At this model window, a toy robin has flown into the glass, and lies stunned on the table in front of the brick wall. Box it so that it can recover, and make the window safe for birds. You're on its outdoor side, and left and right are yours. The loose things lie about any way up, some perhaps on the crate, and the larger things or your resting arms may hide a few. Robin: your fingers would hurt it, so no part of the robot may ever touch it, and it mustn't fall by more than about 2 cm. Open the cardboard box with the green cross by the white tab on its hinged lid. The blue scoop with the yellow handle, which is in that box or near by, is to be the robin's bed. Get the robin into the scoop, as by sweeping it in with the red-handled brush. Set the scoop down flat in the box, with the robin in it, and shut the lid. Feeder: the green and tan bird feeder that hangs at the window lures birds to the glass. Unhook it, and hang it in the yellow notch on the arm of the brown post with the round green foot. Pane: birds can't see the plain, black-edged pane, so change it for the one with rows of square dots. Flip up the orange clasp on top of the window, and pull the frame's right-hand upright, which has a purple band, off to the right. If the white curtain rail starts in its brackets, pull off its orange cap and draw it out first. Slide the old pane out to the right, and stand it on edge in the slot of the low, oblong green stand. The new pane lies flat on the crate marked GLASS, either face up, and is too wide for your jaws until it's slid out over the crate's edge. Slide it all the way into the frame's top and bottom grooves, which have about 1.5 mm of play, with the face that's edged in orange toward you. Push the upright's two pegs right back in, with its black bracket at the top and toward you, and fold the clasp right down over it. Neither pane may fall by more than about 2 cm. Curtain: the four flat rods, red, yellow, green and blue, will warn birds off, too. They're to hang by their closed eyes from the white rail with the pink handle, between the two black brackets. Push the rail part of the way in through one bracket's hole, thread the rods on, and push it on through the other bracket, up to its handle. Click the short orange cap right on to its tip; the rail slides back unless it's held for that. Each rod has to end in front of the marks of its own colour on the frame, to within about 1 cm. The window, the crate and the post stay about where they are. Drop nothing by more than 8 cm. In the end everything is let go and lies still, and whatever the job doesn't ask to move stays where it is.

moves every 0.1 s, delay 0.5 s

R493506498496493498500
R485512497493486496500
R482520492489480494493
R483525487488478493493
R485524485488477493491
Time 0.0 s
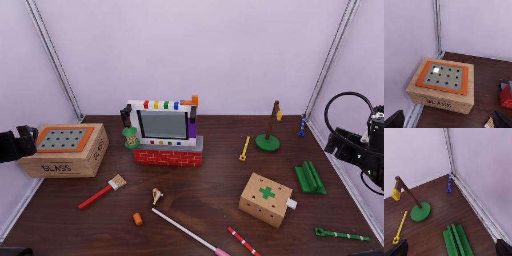C540 R606603358529539587592515463094 L390591354484535592598496519094

R484522485489477493495
R482519487490476493492
R481518487491476493495
R482516487491476493492
R483515488491477494495
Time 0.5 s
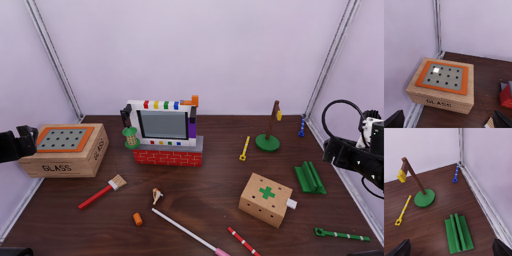C540 R602610356516548586597508478086 L390591354484535592598496519094

R484511489492477494492
R484507490493477494495
R484505490493477493492
R484502490494477493494
R484500490495477494491
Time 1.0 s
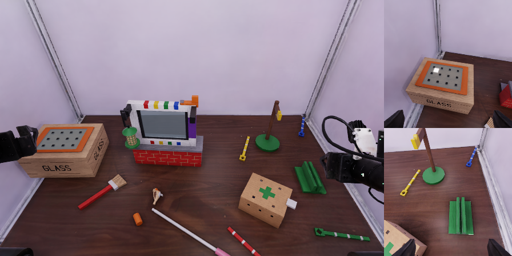C540 R598616351499559581600500501075 L390591354484535592598496519094

R485499491496477494495
R486500491496478494492
R485501491495478494495
R484501490495477494492
R482501490495476495495
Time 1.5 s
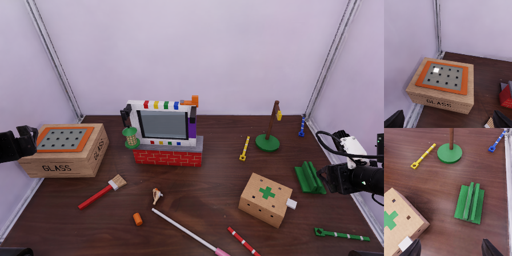C540 R593623347486570570597495524063 L390591354484535592598496519094

R482502490495475495492
R483502490495476495494
R483501490495476495494
R483501490495477496500
R484501491495477496500
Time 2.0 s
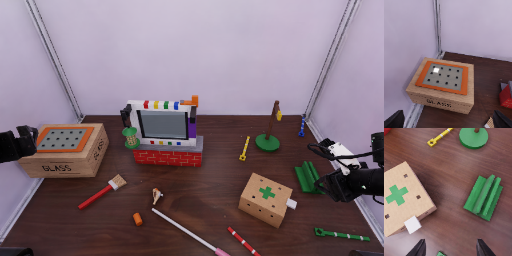C540 R590628344477578559590493544054 L390591354484535592598496519094

R484502491495478496500
R487498494497483498500
R489497495498485498500
R492496496498487497500
R492496497499488497500
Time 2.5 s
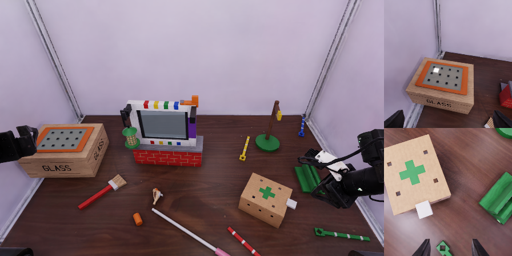C540 R586634340471586542576494565045 L390591354484535592598496519094

R493496497499489498500
R494497498499491498500
R495497498499492499500
R494497499499493499500
R495496499499495500500
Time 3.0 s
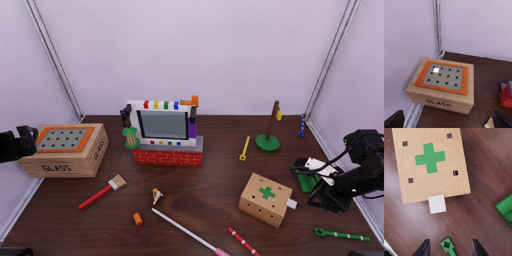C540 R582639338468591527562498579045 L390591354484535592598496519094

R495495499500496500500
R497493500501497500500
R497493500501497500500
R498493500
R498493500
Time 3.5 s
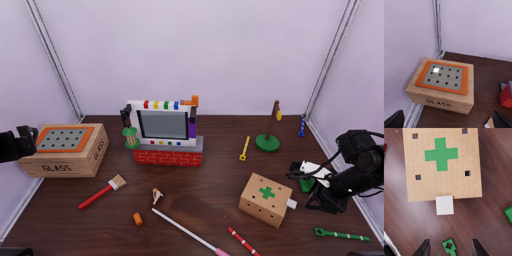C540 R581641337467592522556501583045 L390591354484535592598496519094

R498493501
R498494501
R499496500
hold
hold
